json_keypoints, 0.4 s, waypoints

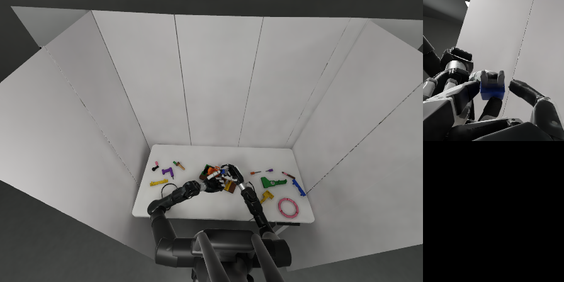R 439 -21 255, -21 88 43, 96 9 27, 34, tips -9 122 178, -7 178 178, -9 119 109, -35 125 113, -59 129 105. L 441 -22 252, 57 -65 51, 28 -43 -86, 15, tips 7 131 178, 7 169 177, 12 121 112, 39 124 115, 64 129 106. Camera -107 55 1200, 64 -1 -77, 1 -100 1
{"right": {"points": [464.0, -126.8, 203.9, 413.2, -23.9, 248.1, 465.4, -18.8, 262.7], "thumb": [-8.9, 121.9, 177.5], "index": [-6.9, 178.5, 178.0], "middle": [-8.9, 118.8, 108.5], "ring": [-34.6, 125.1, 113.0], "little": [-58.7, 128.8, 105.4]}, "left": {"points": [372.8, 55.6, 191.6, 446.0, -29.7, 237.2, 436.3, -14.7, 267.3], "thumb": [6.7, 131.3, 178.3], "index": [7.0, 169.0, 176.9], "middle": [11.8, 121.4, 112.0], "ring": [38.9, 124.4, 115.2], "little": [64.0, 129.1, 105.8]}}

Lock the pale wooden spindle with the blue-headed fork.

{"right": {"points": [457.5, -155.9, 236.2, 404.3, -52.4, 278.3, 462.2, -47.1, 295.0], "thumb": [-8.9, 122.1, 177.5], "index": [-6.9, 178.3, 177.9], "middle": [-8.9, 118.8, 108.4], "ring": [-34.5, 125.1, 112.9]}, "left": {"points": [373.5, 56.4, 192.6, 444.6, -25.4, 245.1, 438.9, -16.8, 262.2], "thumb": [6.7, 131.1, 178.4], "index": [7.0, 169.3, 177.0]}}
